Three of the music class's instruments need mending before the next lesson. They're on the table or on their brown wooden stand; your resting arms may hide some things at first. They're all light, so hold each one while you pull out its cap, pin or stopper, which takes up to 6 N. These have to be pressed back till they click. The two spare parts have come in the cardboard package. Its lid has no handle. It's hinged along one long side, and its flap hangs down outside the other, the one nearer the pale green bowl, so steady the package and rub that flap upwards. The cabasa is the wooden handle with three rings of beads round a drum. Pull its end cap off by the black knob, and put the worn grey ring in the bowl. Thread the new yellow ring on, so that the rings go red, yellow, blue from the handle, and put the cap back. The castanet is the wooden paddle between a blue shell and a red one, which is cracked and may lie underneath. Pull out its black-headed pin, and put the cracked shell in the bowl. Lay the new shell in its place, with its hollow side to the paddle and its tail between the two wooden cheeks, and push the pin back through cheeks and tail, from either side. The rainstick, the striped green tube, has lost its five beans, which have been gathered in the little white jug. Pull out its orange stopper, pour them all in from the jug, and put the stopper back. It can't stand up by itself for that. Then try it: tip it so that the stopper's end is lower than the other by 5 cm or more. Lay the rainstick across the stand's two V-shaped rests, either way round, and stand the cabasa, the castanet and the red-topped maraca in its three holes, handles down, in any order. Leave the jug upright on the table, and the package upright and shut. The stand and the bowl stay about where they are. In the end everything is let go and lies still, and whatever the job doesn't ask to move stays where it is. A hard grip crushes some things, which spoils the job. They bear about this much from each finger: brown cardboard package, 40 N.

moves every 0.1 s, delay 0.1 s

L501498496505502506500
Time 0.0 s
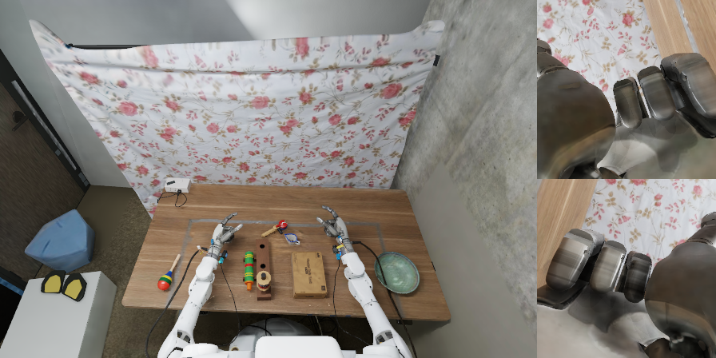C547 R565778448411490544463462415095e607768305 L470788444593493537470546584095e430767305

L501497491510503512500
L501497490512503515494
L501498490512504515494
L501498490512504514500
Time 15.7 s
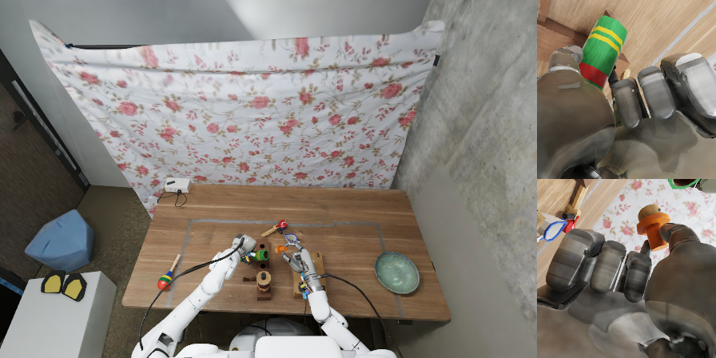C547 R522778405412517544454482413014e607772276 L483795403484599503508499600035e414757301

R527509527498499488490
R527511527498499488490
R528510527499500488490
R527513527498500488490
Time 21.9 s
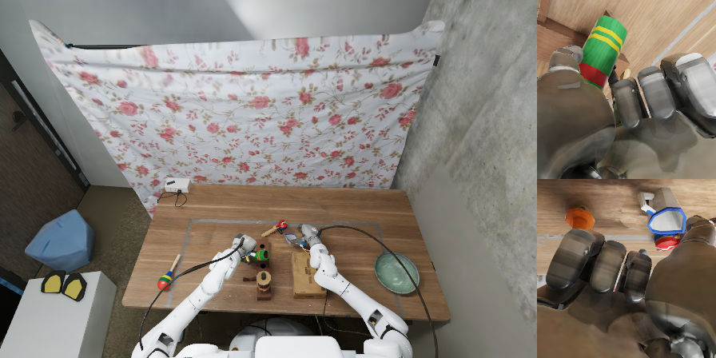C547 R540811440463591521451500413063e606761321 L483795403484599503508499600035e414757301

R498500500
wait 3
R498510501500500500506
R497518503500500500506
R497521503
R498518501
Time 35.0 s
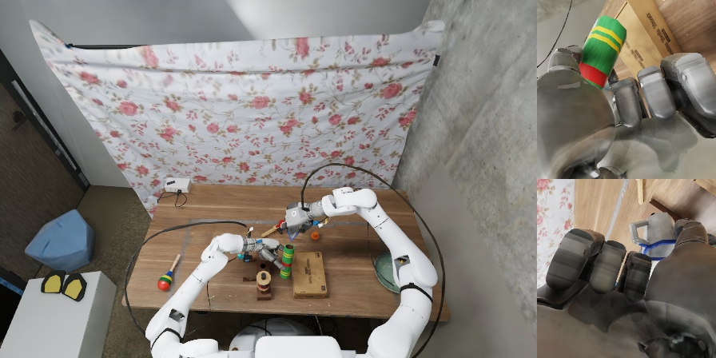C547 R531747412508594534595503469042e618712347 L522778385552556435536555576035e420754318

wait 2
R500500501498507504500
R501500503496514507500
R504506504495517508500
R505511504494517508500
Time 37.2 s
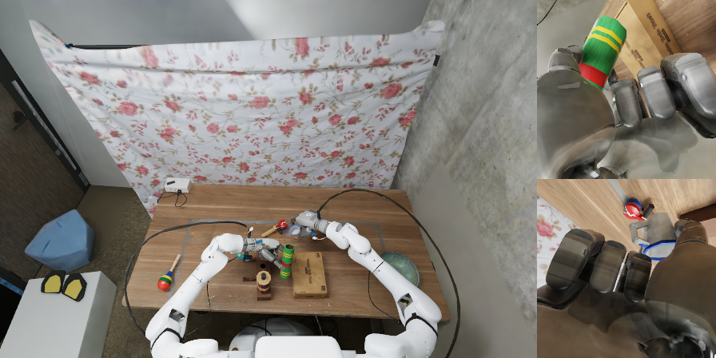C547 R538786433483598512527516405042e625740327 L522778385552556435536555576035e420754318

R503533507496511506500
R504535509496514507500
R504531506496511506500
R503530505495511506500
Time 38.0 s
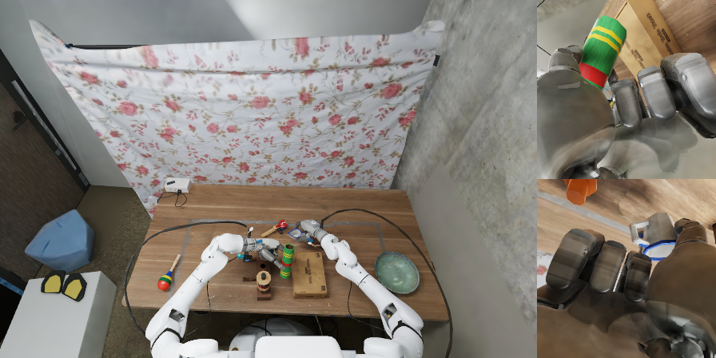C547 R542809441468594510487506401042e615754323 L522778385552556435536555575035e420754318

R500523501495514508500
R500518500496511506500
R500514499498506503500
R500512499
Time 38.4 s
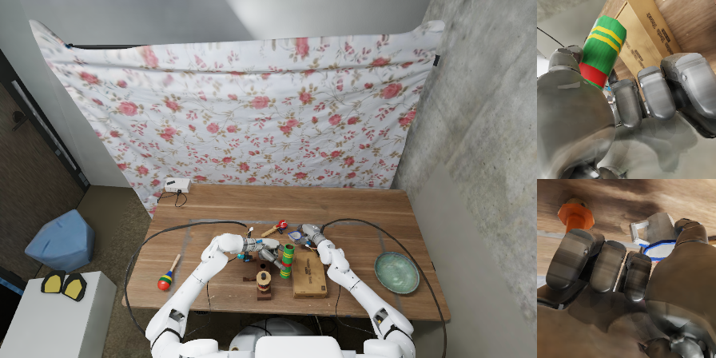C547 R542817442462592511470499405042e609759321 L522778385552556435536555575035e420754318

R501511499
R501510499
R500509498
R500510498
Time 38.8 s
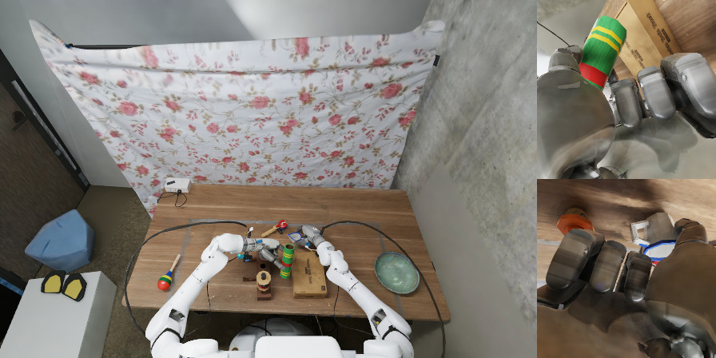C547 R542820442461592512469499405042e608760321 L522778385552556435536555575035e420754318

R500510499
R500507499499500500534
R500504498500500500534
R500501499500500500518
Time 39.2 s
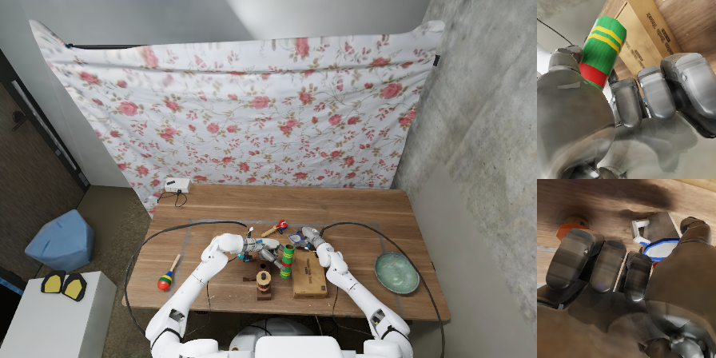C547 R542823442461592511469498405061e607761321 L522778385552556435536555575035e420754318

hold
hold
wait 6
R503488499
R506475498
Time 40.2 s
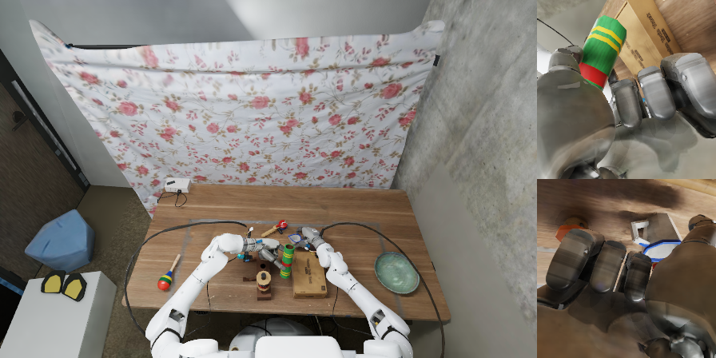C547 R542823441461592511469498405070e608761320 L522778385552556435536555575035e420754318

R515470503501501501495
R521474507502501502495
R531485510502501503493
R536491512502501503493
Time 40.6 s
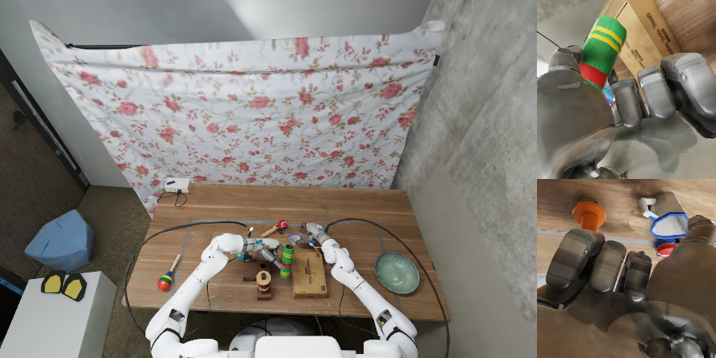C547 R547813442459590512469498405066e612758319 L522778385552556435536555575035e420754318

R538496513502502503493
R526497509502501502493
R522498505501501501493
R520498503501501501493
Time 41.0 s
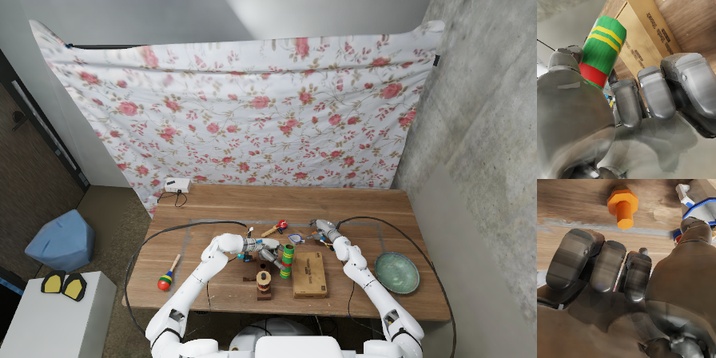C547 R557811446455588514468499405053e616756318 L522778385552556435536555575035e420754318

R521498504501501501493
R518499503501501501493
R515499503
R512499502
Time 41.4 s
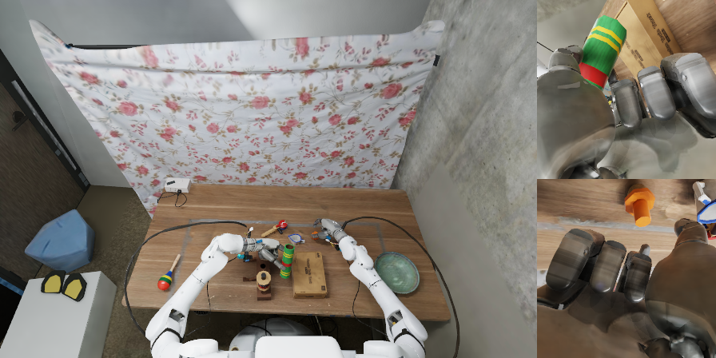C547 R564810447454587515467499405041e618755317 L522778385552556435536555575035e420754318

R510499502501501501500
R510499502
R511500501
R511499501500500501500
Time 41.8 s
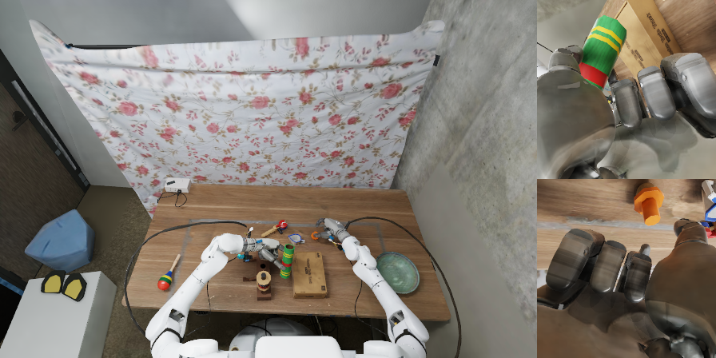C547 R567810447453587516467500406040e618755317 L522778385552556435536555575035e420754318

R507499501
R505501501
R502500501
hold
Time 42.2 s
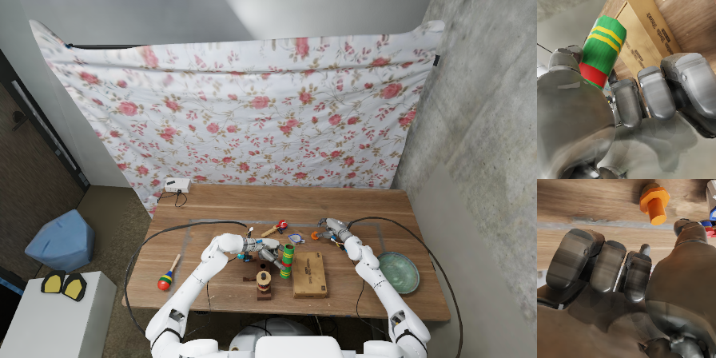C547 R569810448452586516467499406040e619754317 L522778385552556435536555575035e420754318

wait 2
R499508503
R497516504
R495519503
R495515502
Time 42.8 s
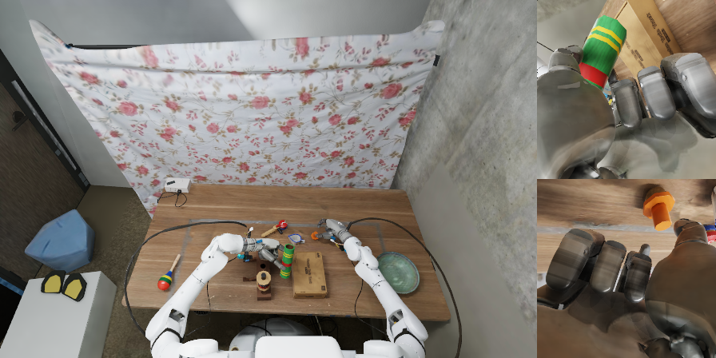C547 R569814448453587516467499406040e617755318 L522778385552556435536555575035e420754318

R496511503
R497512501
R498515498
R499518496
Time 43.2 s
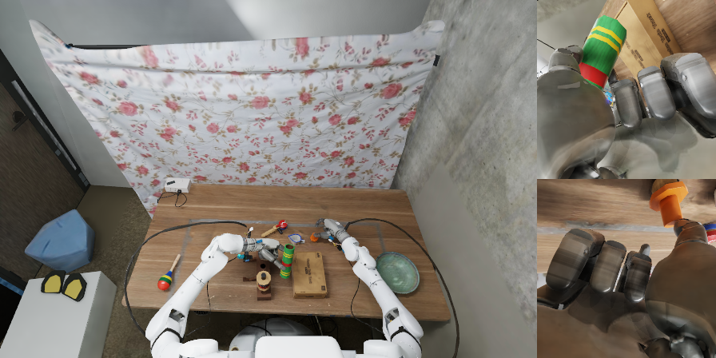C547 R566815451451585518467501406040e615756320 L522778385552556435536555575035e420754318

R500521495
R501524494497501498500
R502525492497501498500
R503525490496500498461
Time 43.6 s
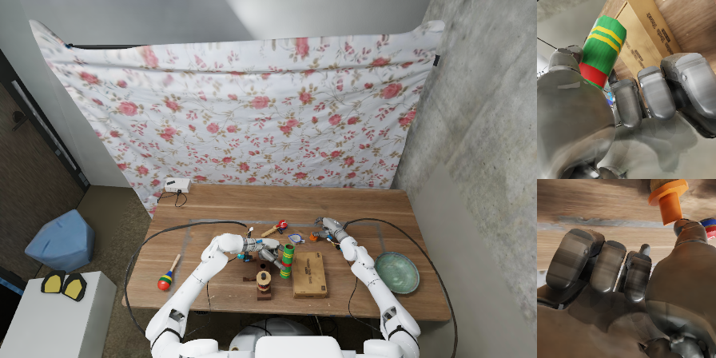C547 R565814453450584520467503406040e613756321 L522778385552556435536555575035e420754318

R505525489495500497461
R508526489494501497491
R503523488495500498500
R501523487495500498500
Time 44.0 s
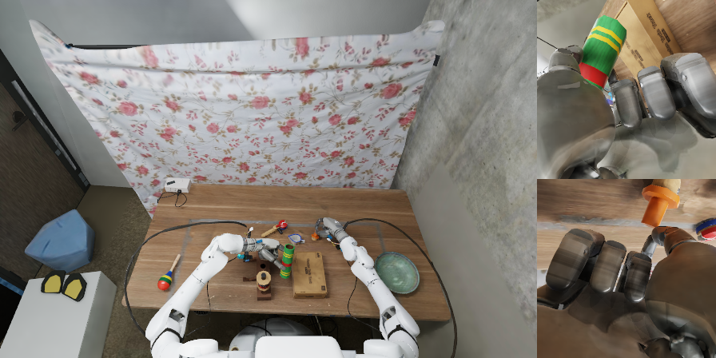C547 R566815453451585521466504406000e613756321 L522778385552556435536555575035e420754318

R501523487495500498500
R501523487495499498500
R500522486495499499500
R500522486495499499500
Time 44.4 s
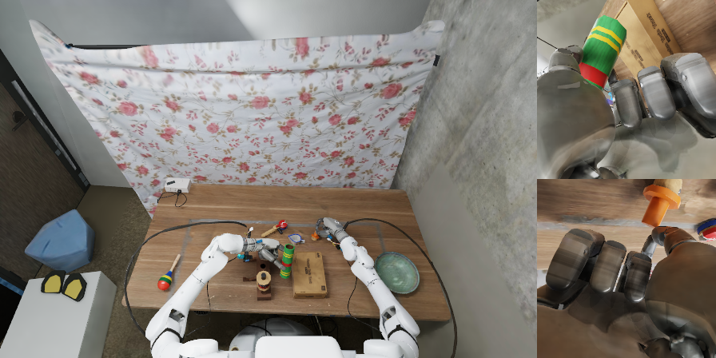C547 R566815453451585521466504406000e613756321 L522778385552556435536555575035e420754318

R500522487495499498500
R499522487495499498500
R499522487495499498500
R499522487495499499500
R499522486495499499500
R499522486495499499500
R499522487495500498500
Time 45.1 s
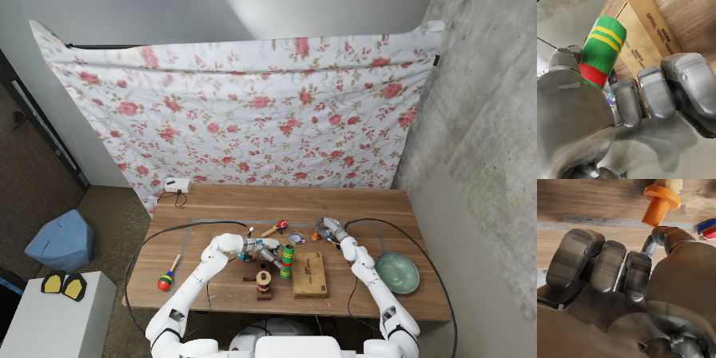C547 R566815453451585521466504406000e613756321 L522778385552556435536555575035e420754318

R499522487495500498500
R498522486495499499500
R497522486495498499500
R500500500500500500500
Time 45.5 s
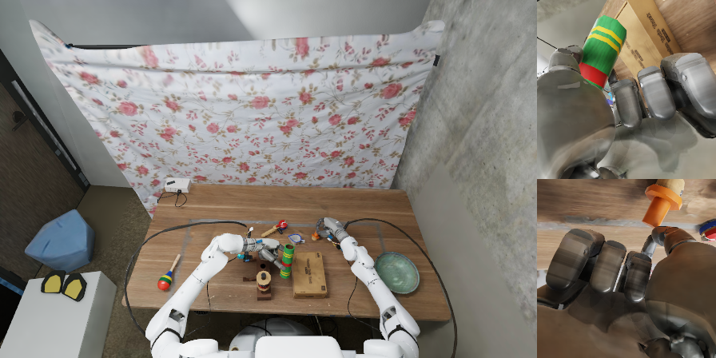C547 R567815454452585521466504406000e613756321 L522778385552556435536555575035e420754318

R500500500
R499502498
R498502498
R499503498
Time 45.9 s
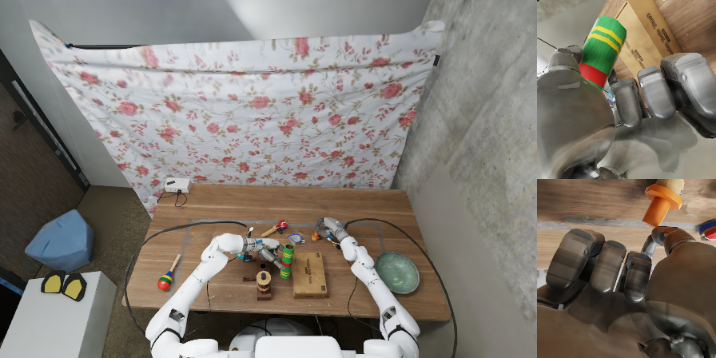C547 R567815454452585521465504406000e613756321 L522778385552556435536555575035e420754318

R499503498
R499503498
R498503497
R496503495
R495503493
R496504492
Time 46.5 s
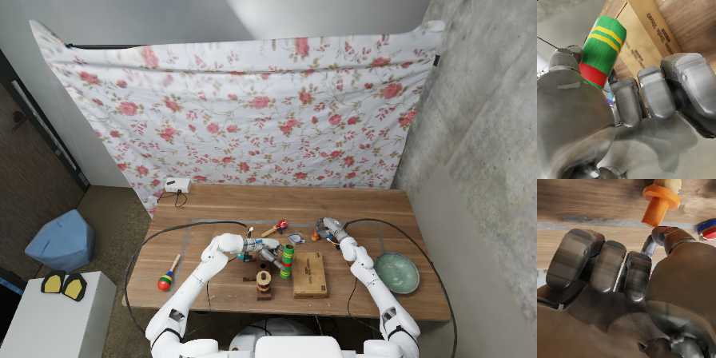C547 R565815453452585521465504406000e613757320 L522778385552556435536555575035e420754318

R498504492
R499505492
R499505492
R499505492
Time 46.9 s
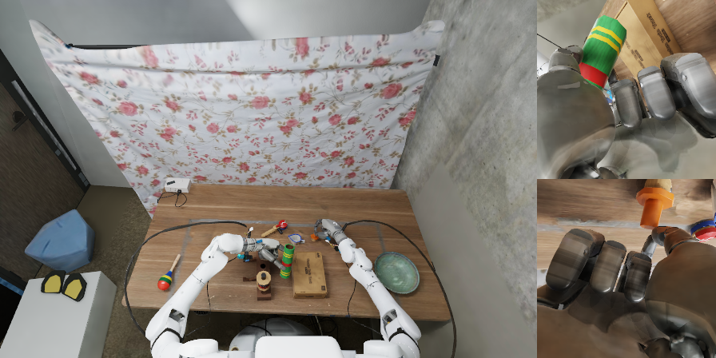C547 R563814451452585521466504406000e614758319 L522778385552556435536555575035e420754318

R499506491
R499507491
R499507491
R499507491
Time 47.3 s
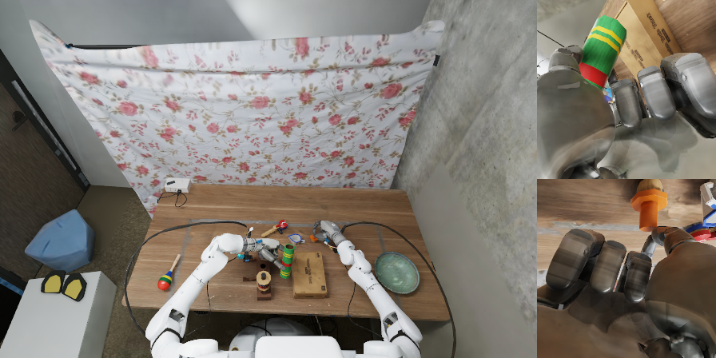C547 R562814448451585521466504406000e614758317 L522778385552556435536555575035e420754318

R501499493
R503492496
R507485504500500500540
R508481511501500500540
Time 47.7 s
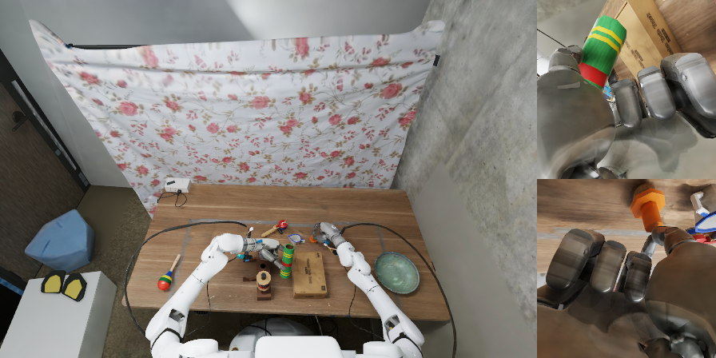C547 R561814446452585520466503406007e615758315 L522778385552556435536555575035e420754318

R508486510501500500532
R505491506501500500510
R503496503
R502497502
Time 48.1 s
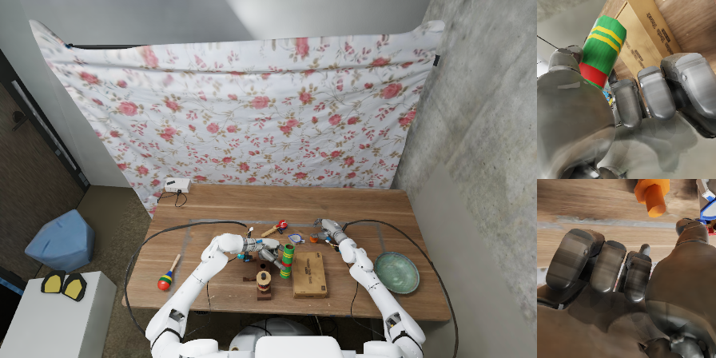C547 R563811448452585520466503406044e616757316 L522778385552556435536555575035e420754318

R502496502
R501497502
R501497502
R500498502
hold
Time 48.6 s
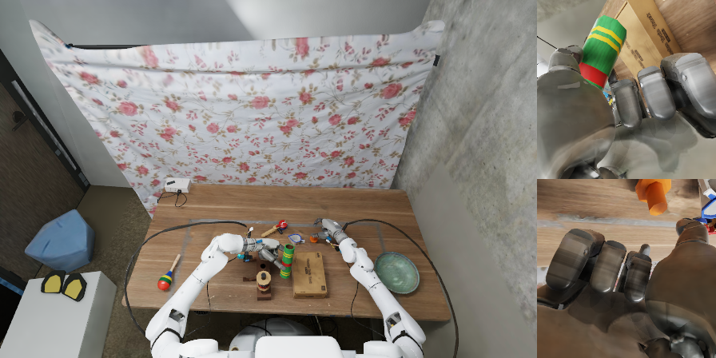C547 R563810448452585520466503406044e616757316 L522778385552556435536555575035e420754318

hold
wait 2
R500507493498499499500
R501513487496499499500
R501514487495499499500
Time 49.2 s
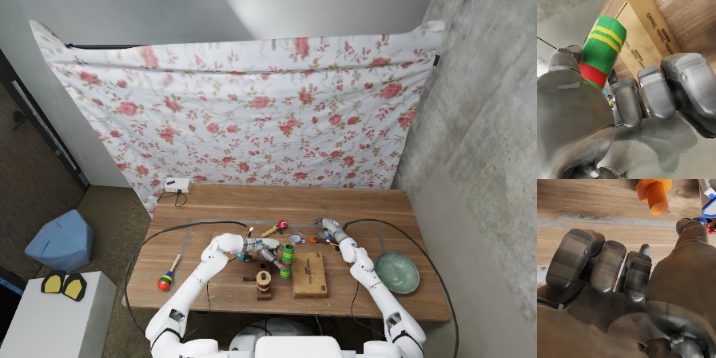C547 R563811448452586519467502406044e616757316 L522778385552556435536555575035e420754318

R501516493497500500500
R500514498
R499514498
R498511498
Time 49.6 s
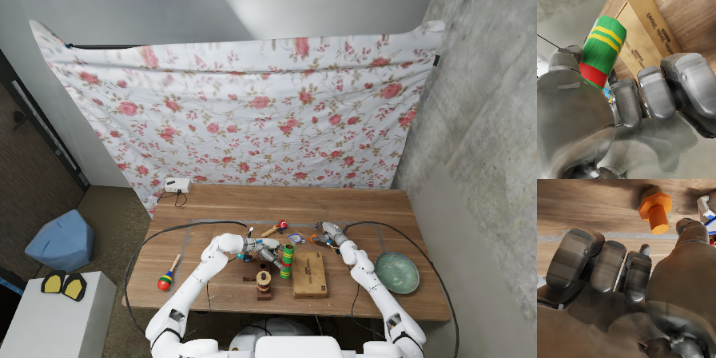C547 R564816446452586517467500406044e616757316 L522778385552556435536555575035e420754318

R499510499
R499510499
R499509500
R498507500
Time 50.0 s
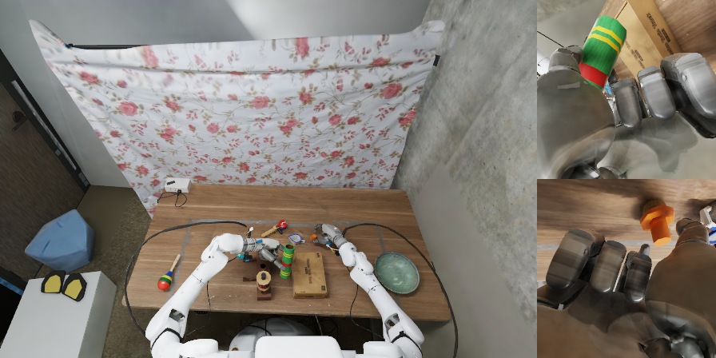C547 R564819445452586516467499406044e615758316 L522778385552556435536555575034e420754318

R498505500
R498504499
R499503499
R499502499
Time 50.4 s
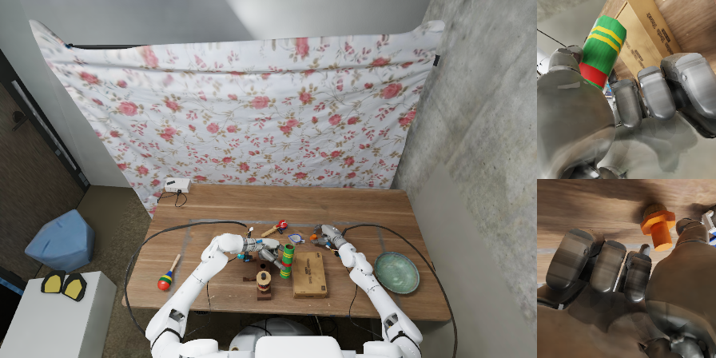C547 R564821445452586516467499406044e614759316 L522778385552556435536555575034e420754318

R498501499
R498501499
R498501499
R498501499
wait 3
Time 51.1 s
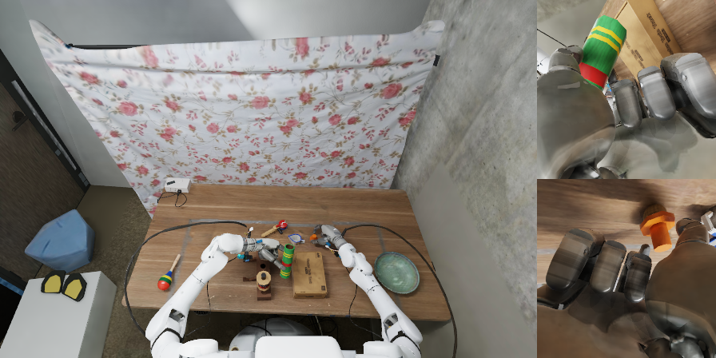C547 R564821445452586516467499406044e614759316 L522778385552556435536555575034e420754318

hold
R500501500500499500460
R500501500500499500460
R501500500500500500483
R501500500500500500486
